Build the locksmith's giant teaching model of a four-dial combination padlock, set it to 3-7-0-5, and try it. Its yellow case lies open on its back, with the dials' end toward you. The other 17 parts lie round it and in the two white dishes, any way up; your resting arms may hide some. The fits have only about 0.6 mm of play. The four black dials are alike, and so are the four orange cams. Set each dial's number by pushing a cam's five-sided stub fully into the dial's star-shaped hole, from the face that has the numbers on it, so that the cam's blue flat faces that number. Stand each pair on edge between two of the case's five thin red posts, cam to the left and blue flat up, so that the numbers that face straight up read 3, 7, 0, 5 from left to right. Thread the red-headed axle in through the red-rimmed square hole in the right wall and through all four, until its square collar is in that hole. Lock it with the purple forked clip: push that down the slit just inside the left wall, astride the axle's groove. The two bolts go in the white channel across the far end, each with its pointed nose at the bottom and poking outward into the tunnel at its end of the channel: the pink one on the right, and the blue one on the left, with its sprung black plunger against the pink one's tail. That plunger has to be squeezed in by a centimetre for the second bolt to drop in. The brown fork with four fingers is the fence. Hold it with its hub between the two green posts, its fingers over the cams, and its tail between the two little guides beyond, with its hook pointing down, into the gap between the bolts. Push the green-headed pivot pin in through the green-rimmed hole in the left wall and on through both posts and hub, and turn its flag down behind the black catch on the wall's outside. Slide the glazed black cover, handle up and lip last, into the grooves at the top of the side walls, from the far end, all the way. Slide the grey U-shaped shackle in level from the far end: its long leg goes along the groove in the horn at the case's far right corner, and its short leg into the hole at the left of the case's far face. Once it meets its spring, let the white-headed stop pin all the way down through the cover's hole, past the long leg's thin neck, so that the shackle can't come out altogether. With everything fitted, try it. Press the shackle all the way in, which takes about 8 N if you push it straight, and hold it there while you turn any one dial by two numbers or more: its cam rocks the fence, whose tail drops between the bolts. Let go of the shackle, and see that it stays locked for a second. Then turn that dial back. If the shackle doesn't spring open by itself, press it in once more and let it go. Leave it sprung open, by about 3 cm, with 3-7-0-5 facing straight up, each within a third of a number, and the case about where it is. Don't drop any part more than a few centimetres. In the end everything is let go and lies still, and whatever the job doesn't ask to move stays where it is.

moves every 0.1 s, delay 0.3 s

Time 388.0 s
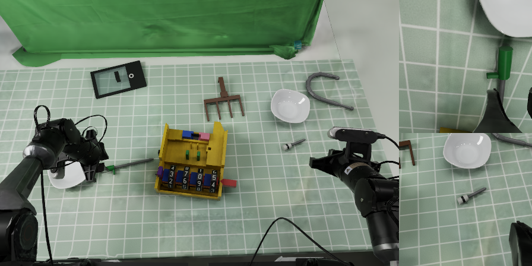C564 R580666322514574566599490489000 L432701321516599501488501599033

L494505505499495497500
L496503505499497498500
L499501505
L500501504
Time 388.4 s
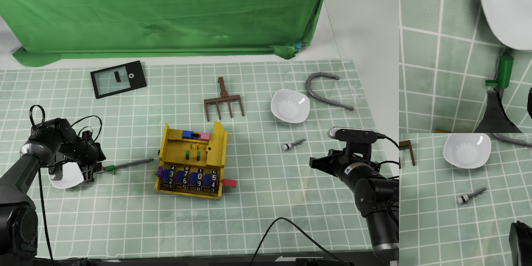C564 R580666322514574566599490489000 L430703322518598500482503598033

L500500504
L500500504
L500500504
L500500503
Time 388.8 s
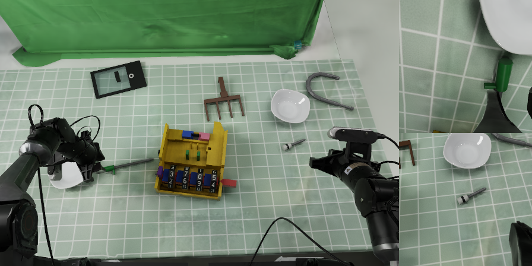C564 R580666322514574566599490489000 L430703322518598500482504598033

hold
hold
hold
hold
